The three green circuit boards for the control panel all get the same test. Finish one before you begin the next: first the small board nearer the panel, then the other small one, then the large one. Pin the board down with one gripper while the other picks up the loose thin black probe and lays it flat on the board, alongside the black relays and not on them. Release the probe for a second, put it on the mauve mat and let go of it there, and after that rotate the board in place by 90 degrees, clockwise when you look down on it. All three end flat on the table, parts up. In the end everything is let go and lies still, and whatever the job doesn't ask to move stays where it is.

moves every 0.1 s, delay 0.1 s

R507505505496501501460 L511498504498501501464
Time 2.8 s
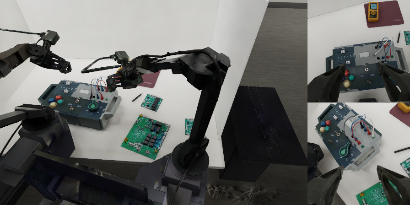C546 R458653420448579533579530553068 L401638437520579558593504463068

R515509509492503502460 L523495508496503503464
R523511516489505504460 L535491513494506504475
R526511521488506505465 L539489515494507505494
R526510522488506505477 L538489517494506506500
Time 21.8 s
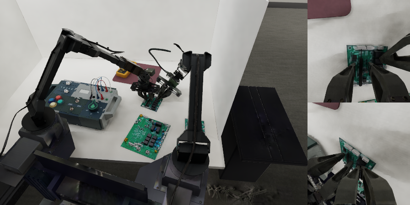C546 R505699449438574473579558478000 L494701450523597509590483461025

R500503499 L497502500
R500503499 L497503499
R500503500 L497502500
R500503500 L497502499
R500503500 L498502499
R500503500 L499501500
R500503499 L498501499
R500503499 L499501500
R500503500 L498501499
R500503500 L499501500
R500503499
R500503500
R500503500
R500503500
R500503500
R500503499
R500503500 L499501499500500500476
R500503500 L499501499500500500476
R500503500 L502501499500501500487
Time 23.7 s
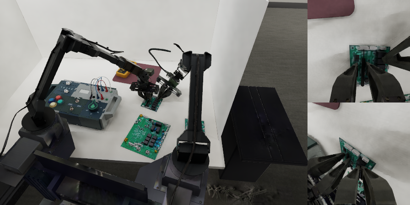C546 R505699449438574473579558478000 L492702450522597509591483462006

R500503499 L504500498500501500495
R500503499 L503500497500501500495
R500503500 L503500498500501500495
R500503500 L503494498
R500503499 L503487498
R500503500 L495476503500500501495
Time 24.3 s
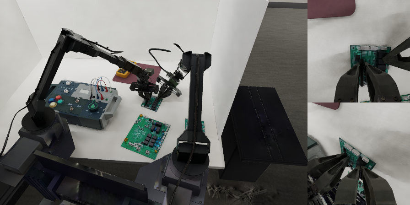C546 R505699449438574473579558478000 L492702450521597508591484462006

R500503500 L487466509
R500503500 L488464513502499499495
R500503499 L488468526503498500495
R500503499 L487474537503497501495
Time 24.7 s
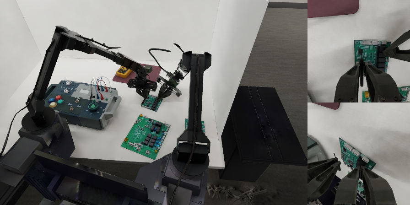C546 R505699449438574473579558478000 L488696451517598507591487462006

R500503500 L488473545504497501495
R500498500 L491476550504496500495
R500494499 L495481551504497500495
R500490500 L496486551503497501495
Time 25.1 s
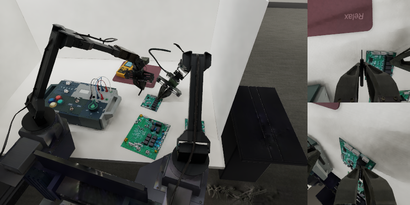C546 R505699449438574473579557478000 L484690464514599509593490464006

R500488500502501495540 L497490550503497502495
R500487500503503490540 L497492551503497502495
R499488499504503487540 L498493550503497502495
R498491497503503486520 L499496551504497501495
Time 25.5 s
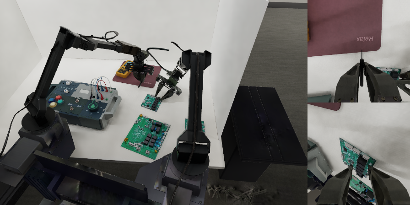C546 R506697449447582477584548475046 L483691481509599511594495467006

R496490495504503486507 L499498551504497501495
R495490495504503486500 L500500550504497502495
R495492495505504485500 L499507542504497502495
R496493495505505485500 L499511533504497501495
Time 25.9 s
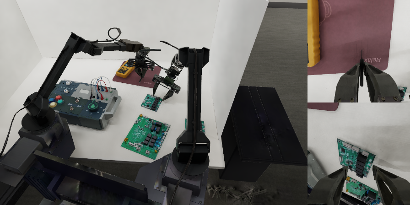C546 R505696448460590482590535473050 L484696492505599512595499469006

R495494495505504487500 L500511525503498500495
R495495495506504485500 L501504518503498499495
R496497493506505482500 L500498514503498498495
R495499494507506480500 L500492512503499498495
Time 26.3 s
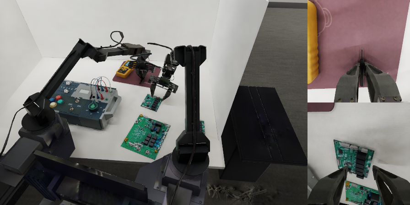C546 R504696447477597490593519467050 L484702496504599512595500469006

R495500494508505480500 L500492511503499498495
R497504495507503484500 L500492511503499498495
R499506497505502489500 L499492511503499498495
R502507498503501493500 L500491511503499498495
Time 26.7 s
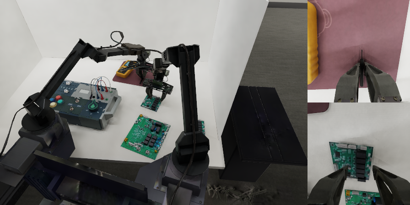C546 R503698446497600499592502462050 L484702496504599513595500469006

R502505498502501496500 L499492511503498498495
R501507496 L499491511503498498495
R499509495 L499491511503499498495
R499511495 L499492510503499498495
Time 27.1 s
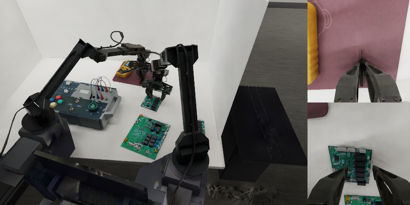C546 R504699447499600501592501461050 L484702496504599513595500469006

R499511494 L499491510503498498495
R499508494 L499492510502498498495
R499505494 L499492510502499498495
R499504494 L499491510502499499495
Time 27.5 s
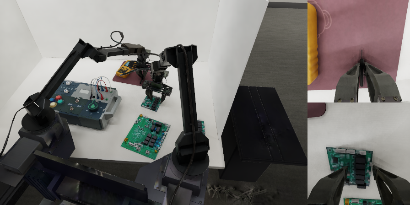C546 R504700447499600501592501461050 L484702496504599513595500469006

R499504494 L499492509502498499495
R499503495 L499493506
R500502497 L501494503
R500501498 L502496501
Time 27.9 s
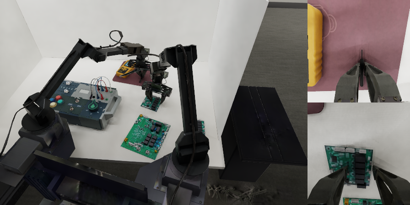C546 R503701446499600500592501461050 L483701498505599514596500471006

L501497500
L501497500
L502497500
L502497500
L501498500
L502498500
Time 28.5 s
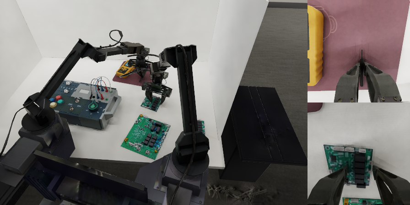C546 R503701445500600500592500461050 L483700499505599515596500471006

L502498500
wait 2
R500500500500500500488 L500502500
R500500500500500500488 L500507500
R500500500500500500483 L500506500
R500500501500500500489 L500506499
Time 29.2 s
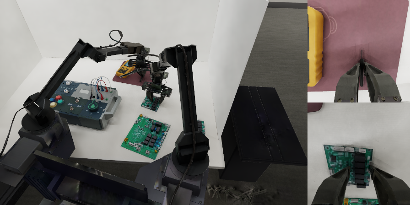C546 R503701445500600500592500461034 L484700499505599515596499471006

R500500500500500500494 L499506499
L499506499
L499506499
L499507498
R500500500500500500479 L499506498500501500526
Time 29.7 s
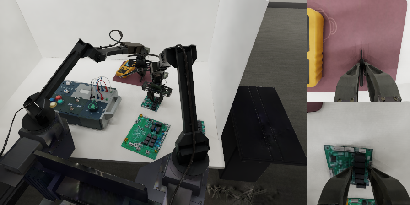C546 R503701445500600500592500461029 L484700499505599515596499471006

R500500500500500500479 L499505499500501500526
R500500501500500500487 L498505498499500501520
R500500500500500500487 L498504497
R500500500500500500487 L498502498
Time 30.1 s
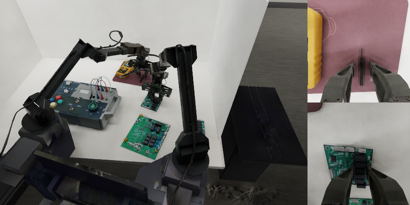C546 R503701445500600500592500461022 L483702499505599515596499471031

hold
hold
R500496500500503500490 L500495500
R500491499500505500490 L500490500
R499490499500512500490 L500486500
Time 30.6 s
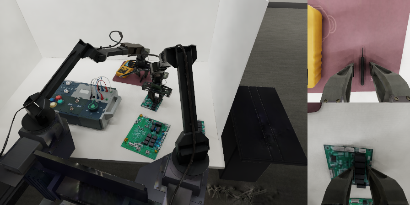C546 R503701445500600499591500458022 L483702499505599515596500471031

R499490498500518500490 L501481501
R498491498501521500490 L502479502
R496493498501522500490 L503477503502501498500
R496493498502522500490 L504480504502501498500
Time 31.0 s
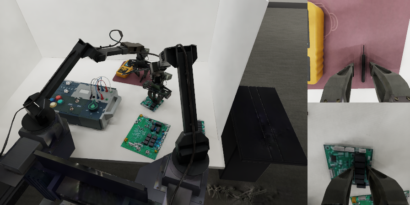C546 R503701443500600498577499436022 L483700498504599514596501471031

R496493499502521500490 L503484503
R496493499502521500490 L502488502
R496494499501521500490 L503488503
R495494499501521500490 L503487503
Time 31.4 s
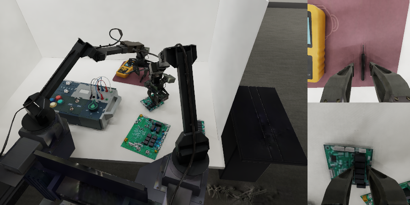C546 R502700442500600498553498416022 L483699498504599514596500471031

R495494499501521500490 L503487503
R495494500501521500490 L502489502
R495494499501521500490 L501494501
R495494500501522500490 L501497501
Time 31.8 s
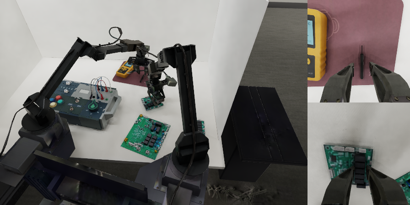C546 R501700441500600498531498405022 L483696499505599515596500470031

R494494501502522500490
R495495500502521500490
R495494500501521500490
R495494501501521500490
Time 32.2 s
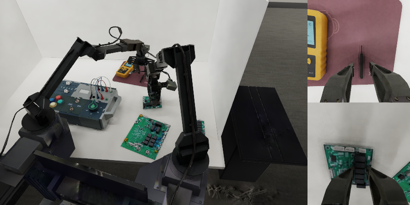C546 R500700441500600499503499400022 L483696499505599515596500470031

R495495501501521500490
R494495502501521500490
R494495502501521500490
R494494504501520500490
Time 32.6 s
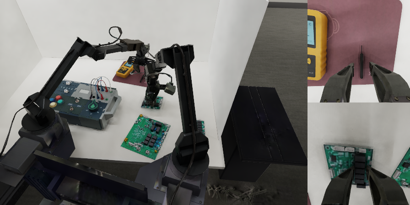C546 R498700440500600498475498403022 L483696499505599515596500470031

R495494505502518500490
R496498504501510500490
R497501504501503500490
R499504504
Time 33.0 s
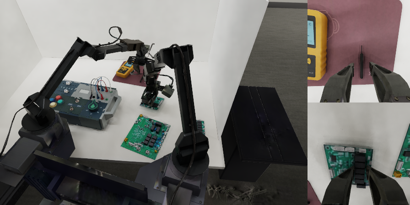C546 R497700440500600499461499408022 L483696499505599515596500470031

R499507502
R499505502
R499502502
R499501502
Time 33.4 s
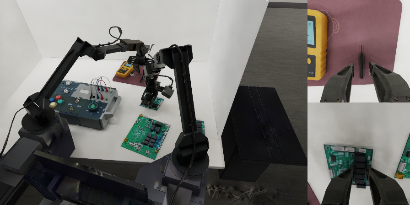C546 R497701440500600499461499408022 L483696499505599515596500470031

R499501502
R499501502
R499501502
hold
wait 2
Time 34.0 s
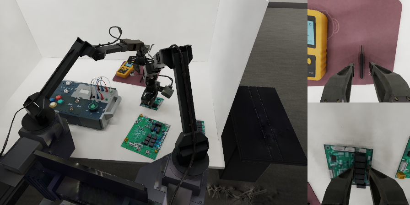C546 R497702441500600499461500408022 L483696499505599515596500470031

hold
R500500499500500500516 L500501499503500499500
R500500499500500500516 L500499498507500498500
R500493500500500500525 L500504495511501496500
R500486500500500500515 L501508493514501496500
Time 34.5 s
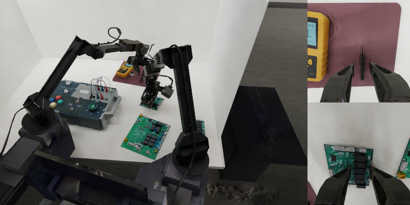C546 R497702441500600499461499408042 L483696499508597522596499471031

R505475497497495500508 L502512493516502495500
R510466496495489499500 L501513493516502496500
R520467493493484499460 L501515494510502497500
R528473490491483499460 L499516495504502499500
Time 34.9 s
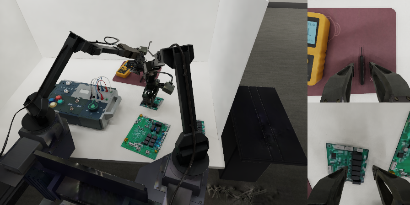C546 R499695438503600492474493404036 L484699498514591539595498470031

R535479487490483500464 L498512495
R537483485490483500483 L497511495
R537486484490482500500 L496510495
R537489482489482500500 L496510494
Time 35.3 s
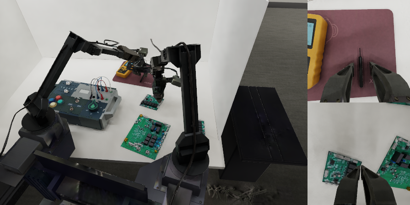C546 R510690434506598481497481402000 L484699499516590541595498468031

R537490481488483501500 L496510494
R537491480488483502500 L496510494
R538493480488483502500 L497508495
R538494480488483503500 L498507496
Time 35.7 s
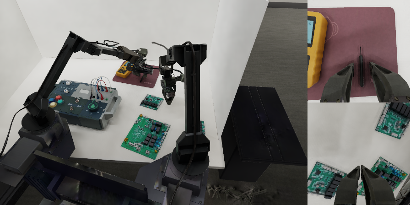C546 R522688428510594468521467408000 L484701498515590540595498469031

R538494479487484503500 L499505498
R538496479487484504500 L500504498
R538498478487484504500 L500504498
R537500477486484504500 L500503498
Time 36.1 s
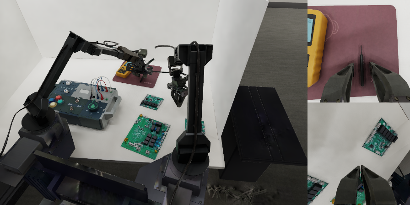C546 R534687422513590458543457421000 L483701498515591540595498469031

R537503477485484505500 L499502499
R537505477485485506500
R525503483490491504500
R522504485491493503500
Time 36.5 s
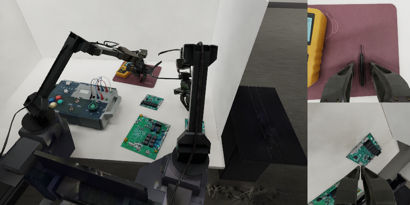C546 R545688416516584448559449437000 L483701497515591540595498469031

R520505486491492504500
R521506485490492504500
R516504489493495502500
R512506492494496502500
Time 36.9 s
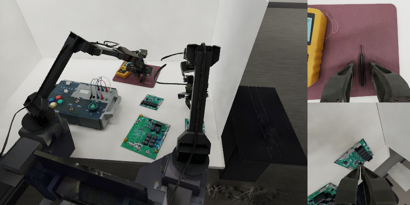C546 R551690412518579441568447449000 L483701497515591540595498469031

R510507495495496502500
R509507495495497502500
R509506495496497502500
R509506495496497502500
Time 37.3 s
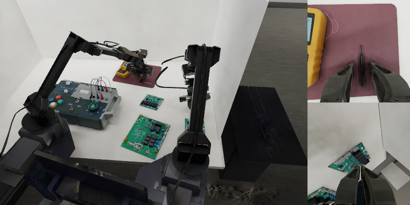C546 R552693411519576438572446456000 L483701497515591540595498469031

R508505496496497502500
R508505496496497502500
R506503496497499501500
R505502497
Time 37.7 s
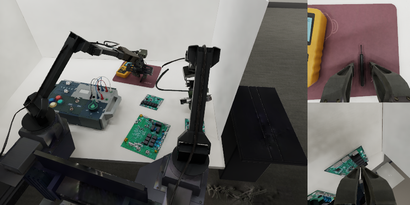C546 R554695410520574436575447462000 L483701497515591540595498469031

R504500498
R503499499
R503499498
R503499498
R503499499
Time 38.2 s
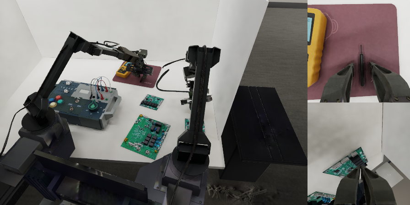C546 R555695410520574436575446461000 L483701497515591540595498469031

hold
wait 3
R500503502
R501505503501501500500
R501508502500502500500
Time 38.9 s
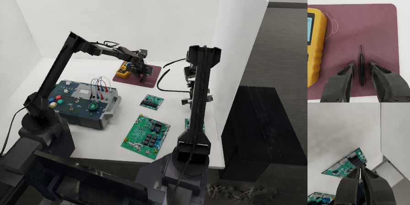C546 R555695410520574435575446461000 L483701497515591540595498469031

R502509502
R501507501
R500506501
R499506501
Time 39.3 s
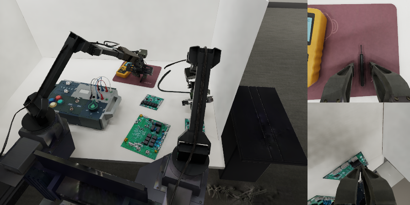C546 R556697411519574435575446461000 L483701497515591540595498469031

R499507500
R499507500
R499508500
R499508500
